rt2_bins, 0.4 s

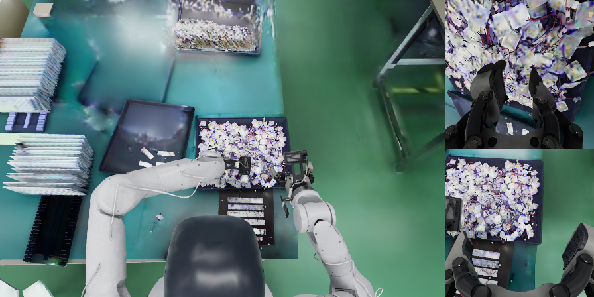R 461 -244 222, 82 12 -56, 14 -99 -2, 121. L 519 -17 54, 37 -18 -91, -92 6 -38, 28. Camera 79 -21 1220, 41 1 -91, 2 -100 0

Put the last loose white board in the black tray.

0 128 128 128 128 128 128 0 116 140 158 128 128 128 196
